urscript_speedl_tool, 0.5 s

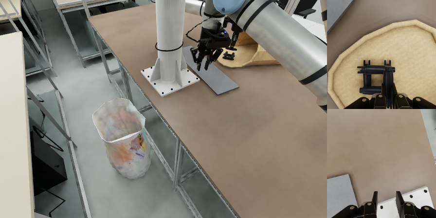R 166 432 621, -6 100 -4, -98 -7 -18, 33. L 444 563 1027, 0 100 0, 39 0 92, 11. Camera 634, -1 75 66, 100 2 0

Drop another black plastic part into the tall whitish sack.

speedl(in_tool([0.000, 0.000, 0.000, 0.00, 0.00, 0.00]), a=5) # right
rq_move(160) # right
speedl(in_tool([0.000, 0.000, -0.015, 0.00, 0.00, 0.00]), a=5) # left
rq_move(255) # left
